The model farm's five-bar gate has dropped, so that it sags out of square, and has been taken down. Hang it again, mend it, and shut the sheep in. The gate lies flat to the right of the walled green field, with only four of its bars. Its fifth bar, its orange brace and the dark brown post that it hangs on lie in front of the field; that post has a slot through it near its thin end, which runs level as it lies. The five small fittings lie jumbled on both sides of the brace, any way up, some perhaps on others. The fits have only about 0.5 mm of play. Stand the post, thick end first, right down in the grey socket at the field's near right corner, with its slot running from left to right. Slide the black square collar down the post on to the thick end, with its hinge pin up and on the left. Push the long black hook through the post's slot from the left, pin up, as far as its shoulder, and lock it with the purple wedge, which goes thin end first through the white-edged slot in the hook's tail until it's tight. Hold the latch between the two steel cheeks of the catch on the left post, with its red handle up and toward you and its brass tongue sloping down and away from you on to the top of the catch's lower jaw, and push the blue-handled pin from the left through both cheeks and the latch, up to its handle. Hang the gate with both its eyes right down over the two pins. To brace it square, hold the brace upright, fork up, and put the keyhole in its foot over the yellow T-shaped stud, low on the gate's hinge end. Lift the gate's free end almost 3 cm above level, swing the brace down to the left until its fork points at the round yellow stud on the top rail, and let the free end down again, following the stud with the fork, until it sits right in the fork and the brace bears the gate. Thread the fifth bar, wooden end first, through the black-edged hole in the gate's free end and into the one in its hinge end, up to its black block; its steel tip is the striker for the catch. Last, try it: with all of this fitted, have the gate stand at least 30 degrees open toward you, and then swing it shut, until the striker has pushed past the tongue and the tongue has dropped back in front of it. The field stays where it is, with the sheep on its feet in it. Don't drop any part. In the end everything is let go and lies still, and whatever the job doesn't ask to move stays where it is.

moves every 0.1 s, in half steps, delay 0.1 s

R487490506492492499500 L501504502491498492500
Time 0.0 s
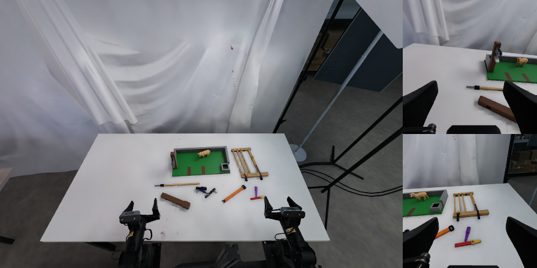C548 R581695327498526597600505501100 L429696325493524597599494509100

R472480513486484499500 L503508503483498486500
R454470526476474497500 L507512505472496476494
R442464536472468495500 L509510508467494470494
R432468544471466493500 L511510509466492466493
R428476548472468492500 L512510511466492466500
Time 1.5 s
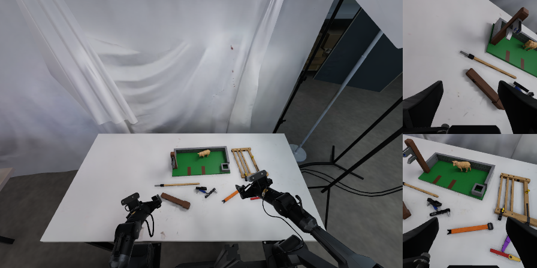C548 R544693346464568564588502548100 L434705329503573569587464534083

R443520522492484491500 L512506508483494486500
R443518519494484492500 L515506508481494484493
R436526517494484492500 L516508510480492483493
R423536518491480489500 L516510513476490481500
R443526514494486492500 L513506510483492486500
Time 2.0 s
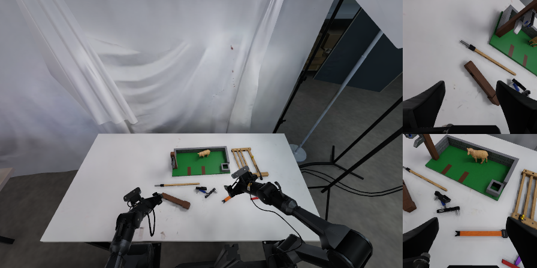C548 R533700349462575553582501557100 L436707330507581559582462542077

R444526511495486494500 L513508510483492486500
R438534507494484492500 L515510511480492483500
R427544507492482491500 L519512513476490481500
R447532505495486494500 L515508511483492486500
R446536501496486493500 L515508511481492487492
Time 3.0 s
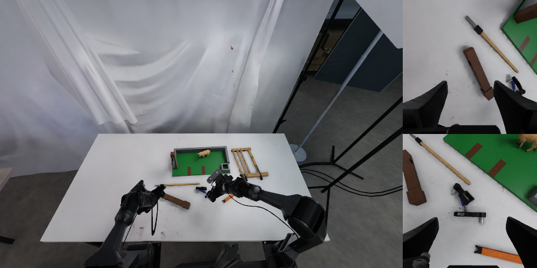C548 R510717349463586535569500572100 L441714333518593533569464563069

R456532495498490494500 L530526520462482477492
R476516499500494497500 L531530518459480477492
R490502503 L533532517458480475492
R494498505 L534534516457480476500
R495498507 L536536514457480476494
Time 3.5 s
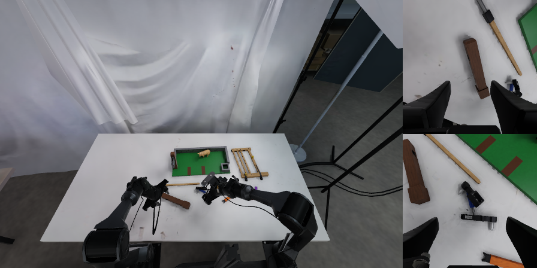C548 R505722347464588532566499575100 L446720337527595512557473577059

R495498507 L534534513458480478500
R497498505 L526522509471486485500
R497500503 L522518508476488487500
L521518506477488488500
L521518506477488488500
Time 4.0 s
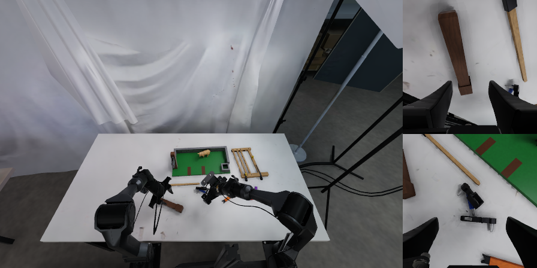C548 R505722348464587533566499576100 L451726339537593494547487587054

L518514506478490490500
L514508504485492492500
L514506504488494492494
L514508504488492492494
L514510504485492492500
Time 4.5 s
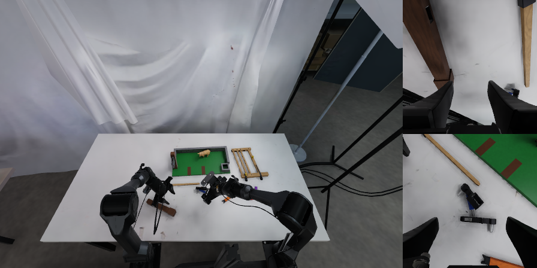C548 R505722348464587533566499575100 L453729340541590486542495591050

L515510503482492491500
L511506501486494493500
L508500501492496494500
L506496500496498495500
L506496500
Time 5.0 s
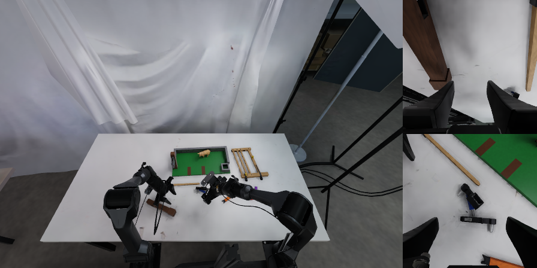C548 R505722348464587533566499575100 L455732340544588481539500592049

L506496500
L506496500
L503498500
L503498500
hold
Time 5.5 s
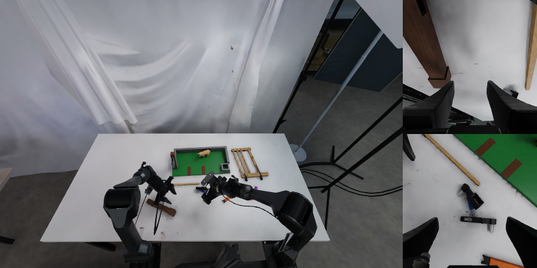C548 R504722348464587533566499576100 L455731340545587480538501592049

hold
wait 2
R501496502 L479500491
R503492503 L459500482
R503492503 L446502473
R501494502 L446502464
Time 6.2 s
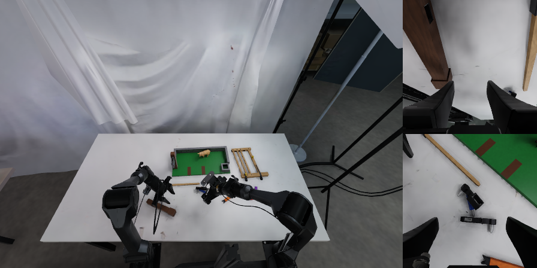C548 R504721348464587533566499576100 L452731340547586481536501593049

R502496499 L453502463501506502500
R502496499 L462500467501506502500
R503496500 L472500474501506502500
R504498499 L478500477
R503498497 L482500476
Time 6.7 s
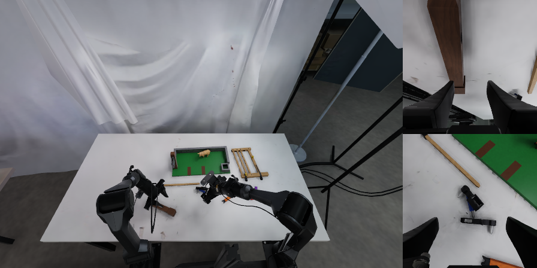C548 R504721349463587533565499576100 L444731336547586482536500593049

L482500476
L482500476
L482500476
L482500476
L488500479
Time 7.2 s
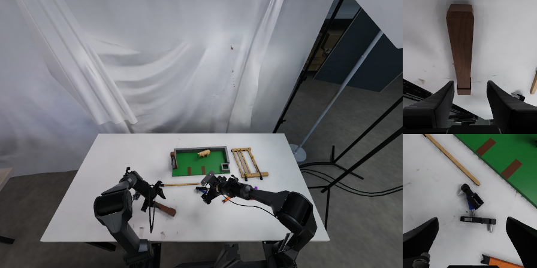C548 R504721348464587533565498576100 L441731334547586482537499593049

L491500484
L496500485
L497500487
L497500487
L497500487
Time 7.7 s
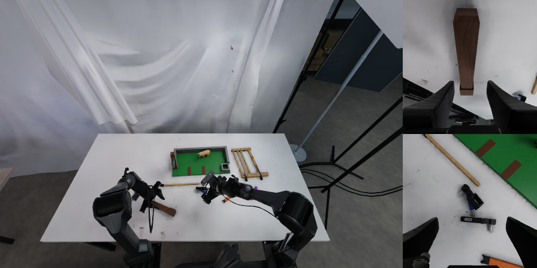C548 R504721348464587533565498576100 L440731333547586482537499593049

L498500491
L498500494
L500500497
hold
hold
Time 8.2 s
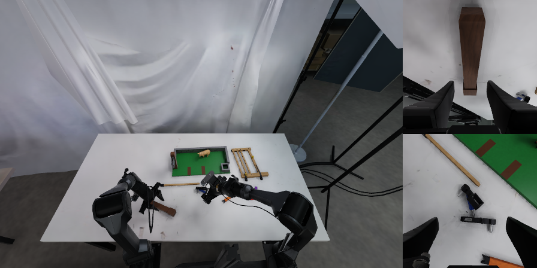C548 R504721348464587533565498576100 L440731331546586481538500592049

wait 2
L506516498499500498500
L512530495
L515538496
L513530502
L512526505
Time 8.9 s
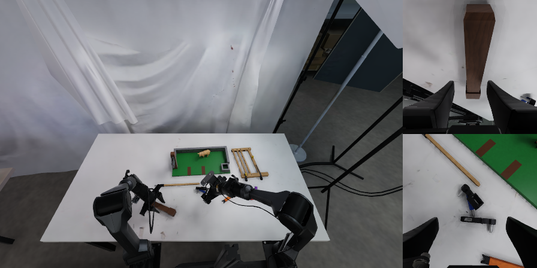C548 R504721348464587533565498576100 L441734330547586480539501592049

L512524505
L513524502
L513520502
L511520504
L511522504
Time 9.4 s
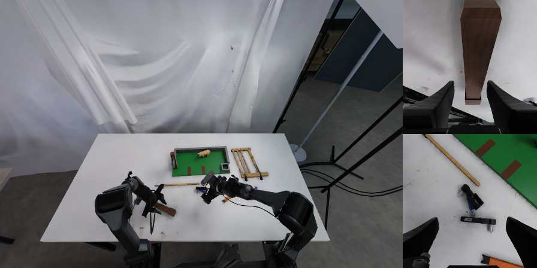C548 R504721348464587533565498576100 L442737329547586480539500592049

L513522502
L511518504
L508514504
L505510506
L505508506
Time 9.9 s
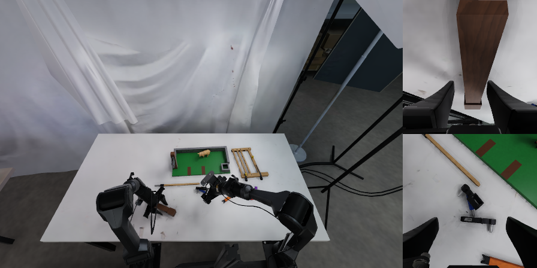C548 R504721348464587533565498576100 L443739329547586480539500592049

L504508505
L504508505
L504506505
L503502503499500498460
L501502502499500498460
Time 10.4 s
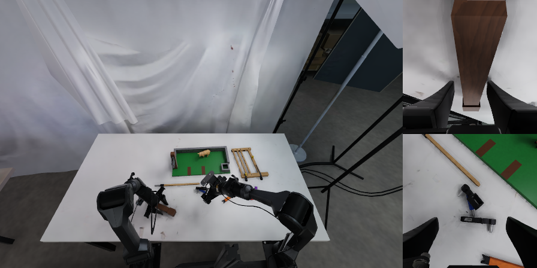C548 R504721348464587533565498576100 L444740329547586480538500592034

L500500500500500500466
L500498503500500500478
L498498501500500500478
L498498501500500500478
L500498503
L500500503
L500500500
L500498500
R521508506505506496500 L500472500
R541514515511512491500 L500444500
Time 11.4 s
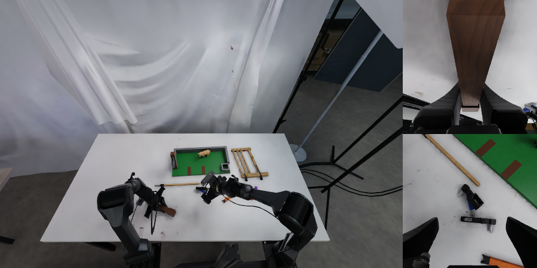C548 R504721348464587533565498576100 L444740329547586480538500592024

R566524513524516491500 L494436515505508509490
R571528510529514491500 L488442529510518518490
R555524503524508498500 L488464523509514516490
R538536483508494504500 L488474529511516519490
R533550464494484508500 L488476536512516521490
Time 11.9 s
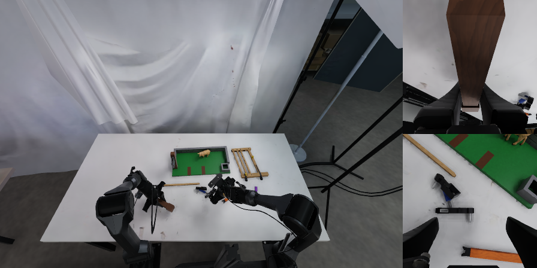C548 R516724351473583548572485567100 L443731334540590481545499589024

R532556457486480509500 L489476540515518521490
R536560472483480514500 L488468552521520524490
R535560486484478521500 L489460562524522529490
R538544515498482525500 L494448573530522532490
R542526538512492527500 L495444578533520533490
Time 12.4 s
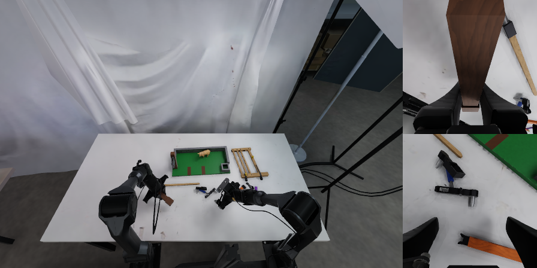C548 R523734347458583537564498577100 L442727344523596487557497582024

R532512535515498521500 L496454558526514522490
R539504540520502514500 L500454555527512519490
R550502544523508509500 L503448560530512520490
R553502541522508505500 L506446560528512518490
R561500538521508506500 L509438560531512518490
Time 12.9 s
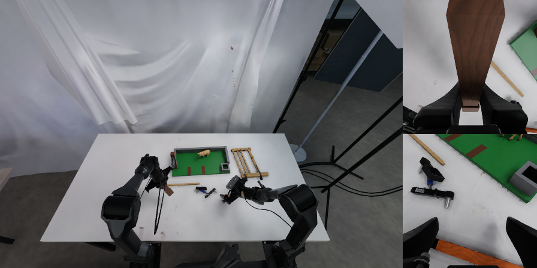C548 R533734358449570550565494575100 L443718356507600502568494573024

R569500536521508506500 L512434561533510517490
R571502532519508507500 L515430561533510517490
R573502515515504511500 L517424561534510516490
R572502499510500518500 L522420560536510514490
R569502486505496522500 L522418557537510513490
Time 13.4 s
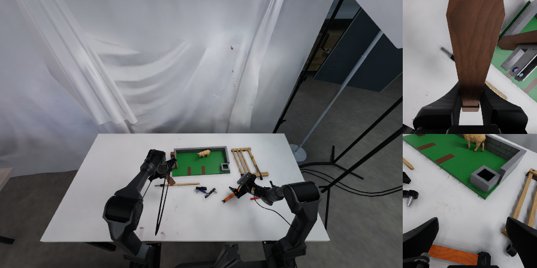C548 R549732366450559563572488569100 L447707367497598519575490565024

R551502473501492520500 L525414555539508512490
R531502466497492521500 L528410552537508510490
R522500461494492521500 L531406552539508509490
R509502467494494518500 L521426540531506505490
R499506474495494512500 L528432539529506507490
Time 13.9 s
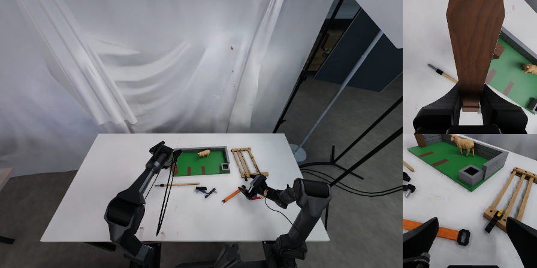C548 R558731364442552563571494570100 L452695375492593536579484559024

R492508481495496507500 L539432546533508509490
R493508482494498505500 L551426554536510512490
R491508484494498505500 L536444543528508508490
R491508484494498505500 L543470545522508510490
R494506487 L554490549519508513490
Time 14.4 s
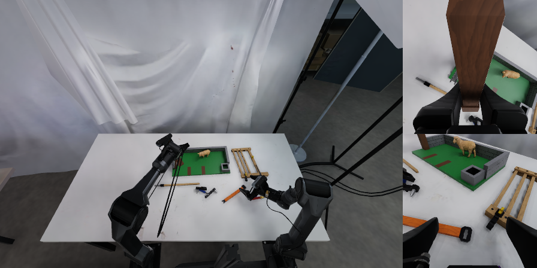C548 R558731362440551561570497571100 L461685383489585551584481551024

R496504493 L568500555521510516490
R499502496 L552496543517508511490
L552498540517510511490
L560500541517510511490
L573504543519512513490
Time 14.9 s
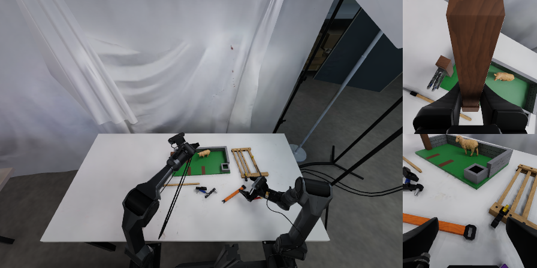C548 R557732361439551561570499571100 L471689389484581557588486545024

L558500535516510510490
L559500529518512509490
L566502528519512507490
L580506532521514509490
L563500525516512507490
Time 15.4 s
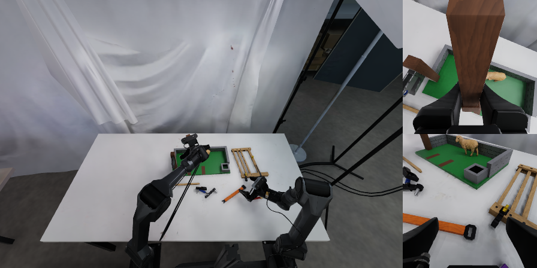C548 R557732361439551561570499571100 L486696395481575564593492537024

L565500521518512506490
L571500519519512507490
L582504520522514508490
L565500516518514506490
L566500510517514504490
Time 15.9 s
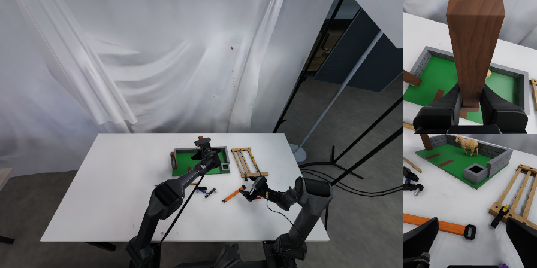C548 R557732361439551561570499571100 L499702397481568571596497529024

L570500509519514505490
L585504507522516505490
L568500506518514503490
L567500501517514501490
L571500500517514501490
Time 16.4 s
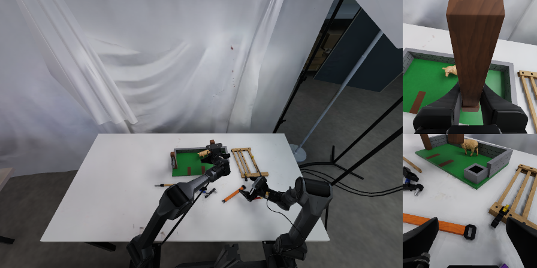C548 R557732361439551561570499571100 L511707397484562576598500521024

L580502498520516502490
L567498496517514501490
L559496495516514500490
L550492497514512498490
L547490497514512498490
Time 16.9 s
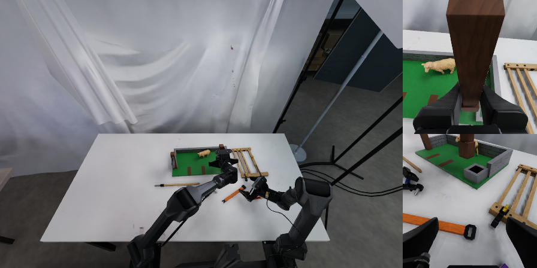C548 R557732361439551561570499571100 L523712395488557582599502513024

L543490498513510500490
L537488498512510498490
L527482501509506498490
L519484505507506496490
L515488506507504496490
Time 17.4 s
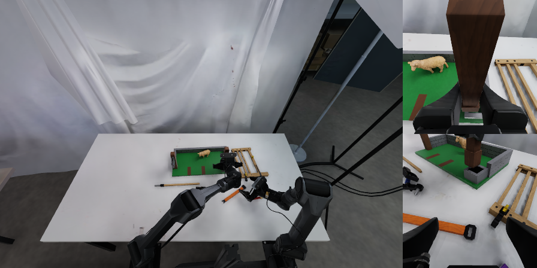C548 R557732361439551561570499571100 L529714393492553584600502508024

L512492505507504496490
L511496504507504496490
L513496502506504498490
L511494501506504498490
L510492502504504499490
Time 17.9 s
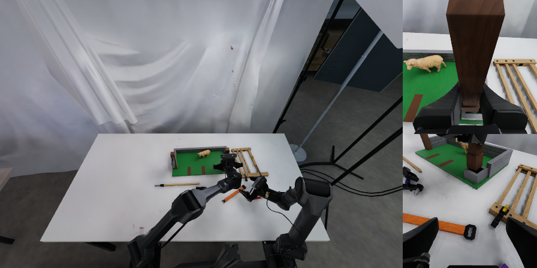C548 R557732361439551561570499571100 L530716394492552585600501508024

L508488504504504499490
L507488502504504499490
L507488502504504499490
L507490502504504499490
L507490502
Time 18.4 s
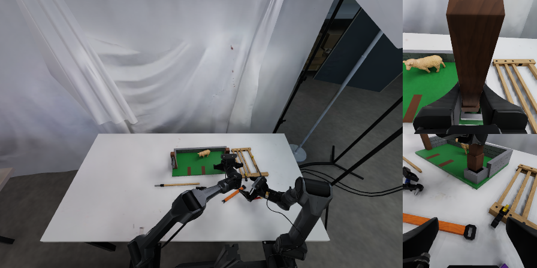C548 R557732361439551561570499571100 L530716394493552585600501508024

L503492500
L503494500
L500496500
L500494500
L500496500
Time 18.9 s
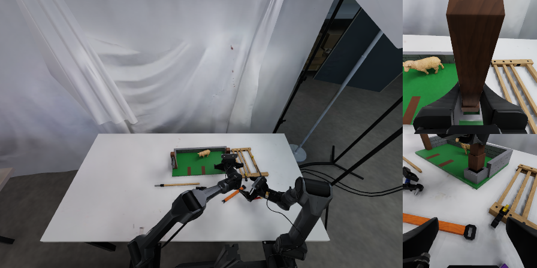C548 R557732361439551561570499571100 L531716394494551586600501507024

L500496500
L500496500
L500496500
L500496500
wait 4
L502502499499502498490
L502504496499504498490
L502506496
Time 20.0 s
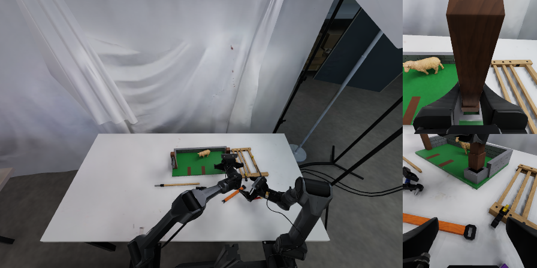C548 R557732361439551561570499571100 L531715394495551586600501506024

L503508497
L502510499
L501512502
L501514502
L501518502
